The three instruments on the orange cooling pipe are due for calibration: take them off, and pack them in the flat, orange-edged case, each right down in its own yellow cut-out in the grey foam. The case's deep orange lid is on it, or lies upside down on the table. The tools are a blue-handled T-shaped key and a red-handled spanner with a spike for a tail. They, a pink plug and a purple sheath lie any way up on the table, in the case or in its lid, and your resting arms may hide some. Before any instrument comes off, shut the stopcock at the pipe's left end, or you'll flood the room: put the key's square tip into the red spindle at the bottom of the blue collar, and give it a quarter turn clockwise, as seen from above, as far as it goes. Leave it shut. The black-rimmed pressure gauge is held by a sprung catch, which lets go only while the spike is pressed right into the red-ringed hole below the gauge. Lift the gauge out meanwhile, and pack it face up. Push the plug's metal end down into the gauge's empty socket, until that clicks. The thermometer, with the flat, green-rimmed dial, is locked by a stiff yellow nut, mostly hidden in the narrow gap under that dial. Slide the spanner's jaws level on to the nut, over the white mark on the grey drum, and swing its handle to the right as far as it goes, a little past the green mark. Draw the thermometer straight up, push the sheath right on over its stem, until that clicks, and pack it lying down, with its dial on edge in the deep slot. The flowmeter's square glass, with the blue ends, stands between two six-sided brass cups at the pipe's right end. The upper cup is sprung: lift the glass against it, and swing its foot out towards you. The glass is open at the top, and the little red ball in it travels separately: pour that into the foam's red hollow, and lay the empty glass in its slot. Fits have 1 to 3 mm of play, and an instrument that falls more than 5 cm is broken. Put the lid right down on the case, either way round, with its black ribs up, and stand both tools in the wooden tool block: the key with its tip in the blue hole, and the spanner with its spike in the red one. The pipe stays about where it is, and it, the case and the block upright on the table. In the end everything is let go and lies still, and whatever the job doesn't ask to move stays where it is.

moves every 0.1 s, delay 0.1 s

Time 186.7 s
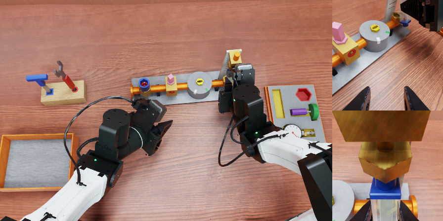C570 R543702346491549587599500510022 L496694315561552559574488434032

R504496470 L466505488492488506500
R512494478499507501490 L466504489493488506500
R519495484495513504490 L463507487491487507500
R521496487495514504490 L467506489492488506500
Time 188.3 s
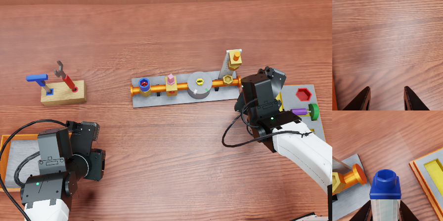C570 R561701338517576563591513461022 L451699293514588545599491488032

R517494503496515506490 L464497492493493509500
R517498502494515506490 L462499489491492509500
R515498502495514506490 L465499490491493508500
R517498502494515507490 L472504495493495508500
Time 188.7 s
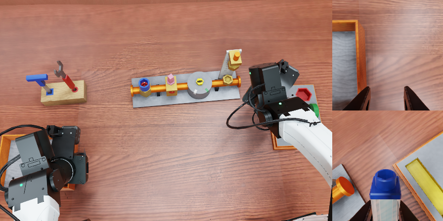C570 R566700339521581554583514446022 L440699289503592538600497500032

R519498501492517508490 L477510500495497507500
R522498502491519508490 L485512503497499505500
R521497503491520509490 L491513503497500503500
R520498503491520509490 L497515500497501501500
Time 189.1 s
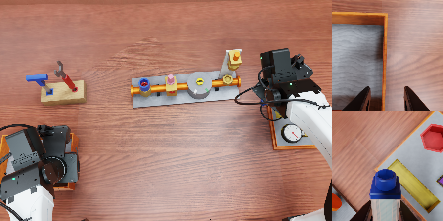C570 R575700340524590536568511427022 L435701290497593536600502503032

R520498503491520509490 L499516499497501501500
R520499503491520509490 L500512497497501500500
R521499503491520509490 L500509497497501500500
R521499503491520508490 L500507497497501500500
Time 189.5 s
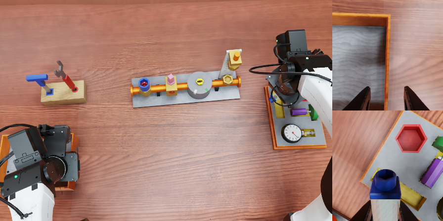C570 R582699341521596520551507414022 L434703290497593536600502503032

R519499502491519508490 L500507497497501500500
R512500502494514506490 L500507497
R508506501496510504490 L500507497
R505510499496507503490 L500505498
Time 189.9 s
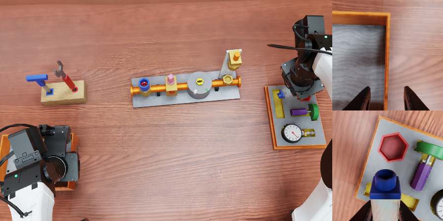C570 R588698342517598509535503406022 L435704290498594534600502503032

R505512498495506502490 L500503499
R503512497497504501490
R502511497
R501510497
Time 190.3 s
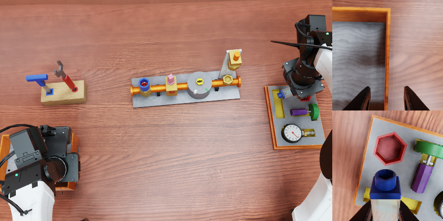C570 R588701343515599507530502405022 L434705290497594533600502503032

R500513494
R500516492496500500490
R499516489495499500490
R499515488495499499490
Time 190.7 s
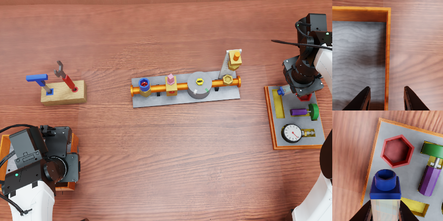C570 R588702344514599509530504405022 L434705290497594533600502503032

R500513488495499499490
R501512489495500499490
R501511489495500499490
R500511489495499499490
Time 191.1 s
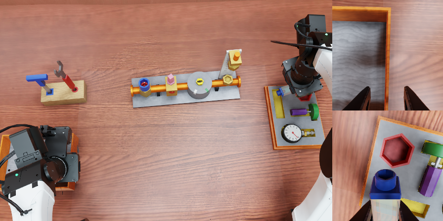C570 R588703344514599508530503405022 L434705290497594533600502503032

R501509490496499499490
R501506493
R501502497
R502500499
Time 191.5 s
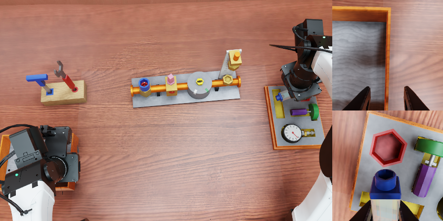C570 R588705342514599504530500404022 L434705290497594533600502503032

R502500500
hold
hold
hold
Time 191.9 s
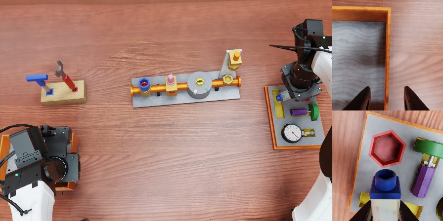C570 R588705342515599504530500404022 L434705290497594533600502503032

hold
hold
R500505500499500504490 L500505501
R499510500498500507490 L500509503
R498514500498500511490 L500512503499500501500
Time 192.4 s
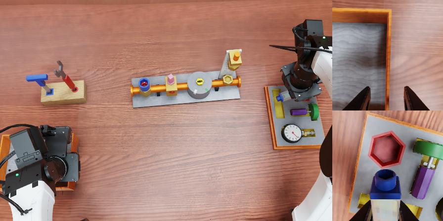C570 R589706341514599503530499405022 L434706290497594534600502503032

R495515501498499513490 L500513503
R493513502498499513490 L501512503
R491512502498499513490 L501512502
R492509504499499512490 L502509502
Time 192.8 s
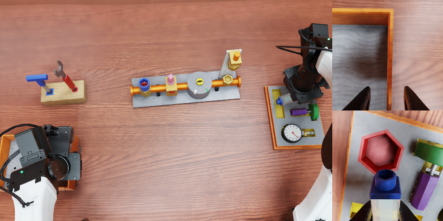C570 R590712340504600499530497405022 L434710292496594534600504502032

R493505505500499511490 L502507501
R494499506501499512490 L502504501
R493496506500499512490 L501502501
R493495507499499513490
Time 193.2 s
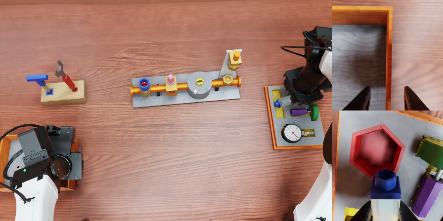C570 R589714340495600496530498405022 L434712292496594533600504502032

R493493508500499513490
R494492510501500513490
R494490510501500513490
R494489510501500513490
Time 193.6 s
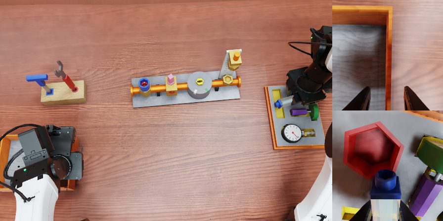C570 R590714339487599492530496405022 L434712292496594533600503502032

R494489510502500513490
R494489511502500514490
R495489511502500514490
R495490511503500511490
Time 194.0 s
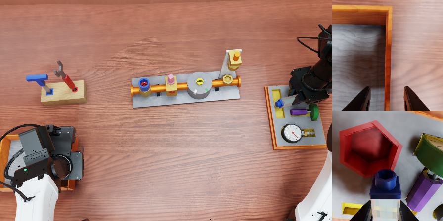C570 R590713339476596488530496405022 L434712292496594533600503502032

R494491511504500507490
R494491510504500505490
R495492510503500504490
R495492510503500504490
